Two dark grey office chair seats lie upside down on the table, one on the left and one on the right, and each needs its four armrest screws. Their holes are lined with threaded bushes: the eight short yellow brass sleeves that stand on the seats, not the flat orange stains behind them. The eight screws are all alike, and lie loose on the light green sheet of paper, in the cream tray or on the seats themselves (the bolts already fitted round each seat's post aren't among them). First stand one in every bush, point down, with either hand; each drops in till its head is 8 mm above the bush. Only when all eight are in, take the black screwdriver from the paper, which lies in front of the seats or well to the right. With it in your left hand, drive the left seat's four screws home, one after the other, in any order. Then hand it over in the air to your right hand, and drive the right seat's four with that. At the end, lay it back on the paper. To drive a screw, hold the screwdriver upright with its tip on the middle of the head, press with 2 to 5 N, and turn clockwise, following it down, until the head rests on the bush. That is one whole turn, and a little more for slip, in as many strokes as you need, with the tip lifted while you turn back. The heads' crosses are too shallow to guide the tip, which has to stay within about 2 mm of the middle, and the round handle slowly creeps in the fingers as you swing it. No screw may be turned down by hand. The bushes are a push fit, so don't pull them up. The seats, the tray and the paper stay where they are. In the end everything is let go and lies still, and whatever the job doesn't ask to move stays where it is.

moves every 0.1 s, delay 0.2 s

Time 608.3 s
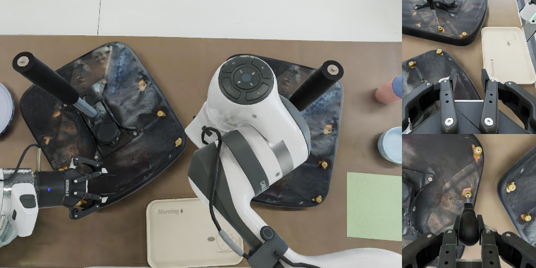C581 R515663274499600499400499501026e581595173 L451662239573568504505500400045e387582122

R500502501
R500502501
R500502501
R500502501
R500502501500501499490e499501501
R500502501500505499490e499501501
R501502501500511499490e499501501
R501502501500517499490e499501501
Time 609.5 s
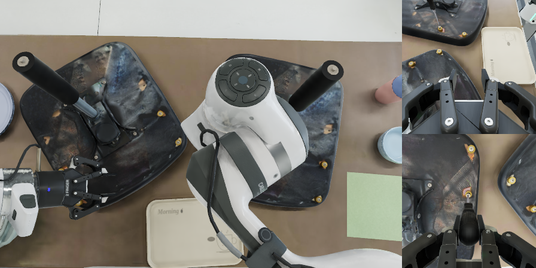C581 R515664274500600499402500521026e581595173 L451662239573568504505500400045e387582122

R501502502499535500490e498502503
R501501502499535500490e498502503
R501501502499534500490e498503503
R500501502499533500490e498503503
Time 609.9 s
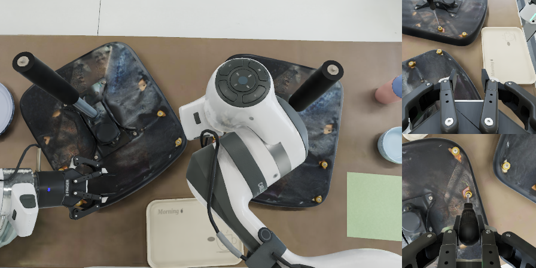C581 R515664274500600499415500553026e581595173 L451662239573568504505500400045e387582122

R500501503499530500490e498503504
R500501503499526500490e498503504
R500501503499520500490e498503504
R500501503499514500490e498503504
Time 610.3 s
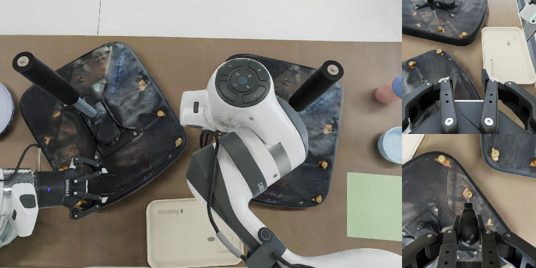C581 R515664274500600499438500578026e581595173 L451662239573568504505500400045e387582122

R500501503499508500490e498503504
R500501503499504500490
R500501503
R500501503
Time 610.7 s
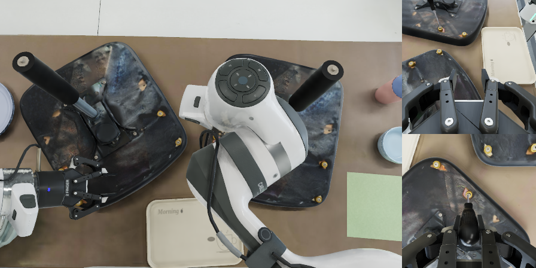C581 R516664274500600499450500586026e581595173 L451662239573568504505500400045e387582122

R500501503
R500501503
R500500503
R500500502
R499500502
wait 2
R499500502499501500490e498503503
R500501502499505500490e498503503
R500501502499510499490e498503503
R500501502499516499490e498503503
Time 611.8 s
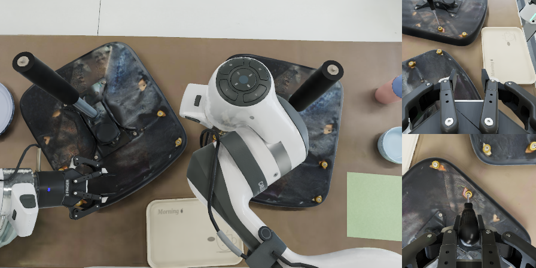C581 R516664275500600499452500587026e581595173 L451662239573568504505500400045e387582122

R500501502499522499490e498503503
R500500502499527499490e498503503
R500500502499531499490e498503503
R500500502499533499490e498503503
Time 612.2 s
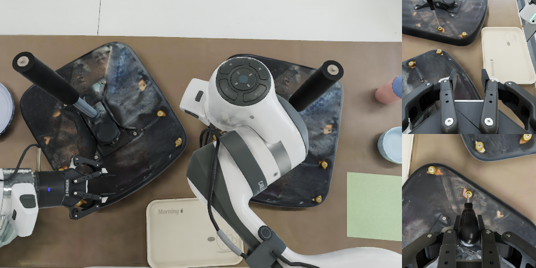C581 R516664275500600499468500595026e581595174 L451662239573568504505500400045e387582122

R500500501499535499490e498503503
R501500501499535499490e498503503
R501500501499534499490e499503503
R501500501499532499490e499503503
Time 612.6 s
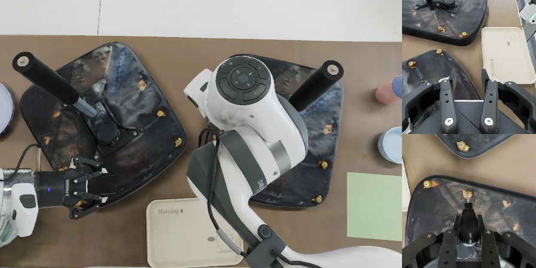C581 R516664275499600499503501600026e580595174 L451662239573568504505500400045e387582122

R501500501499529499490e498503503
R500500501499525499490e498503503
R500500501499520499490e498503503
R500500501499514499490e498503503
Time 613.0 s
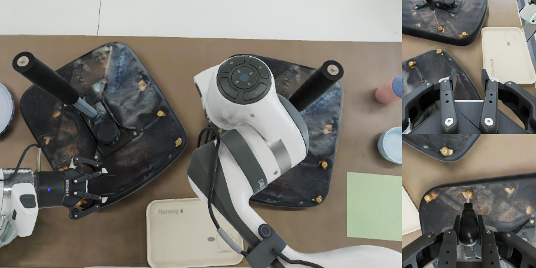C581 R516664275499600499536501593026e581596174 L451662239573568504505500400045e387582122

R500500501499508499490e498503503
R500500501499503499490
hold
hold
